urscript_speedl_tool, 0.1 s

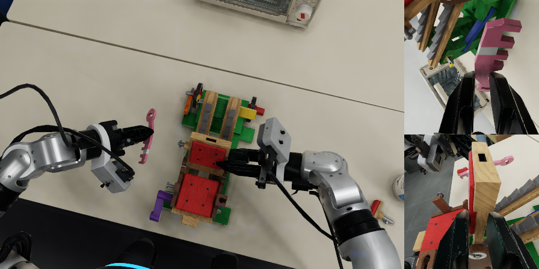R 37 649 130, -96 23 15, 24 42 88, 14. L -102 675 184, 72 61 34, -65 76 -1, 13. Camera 808, 0 97 26, 100 0 0

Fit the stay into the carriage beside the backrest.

speedl(in_tool([0.000, 0.000, 0.000, 0.00, 0.00, 0.00]), a=5) # right
rq_move(255) # right
speedl(in_tool([0.022, -0.062, -0.024, 0.31, 0.17, -0.61]), a=5) # left
rq_move(255) # left
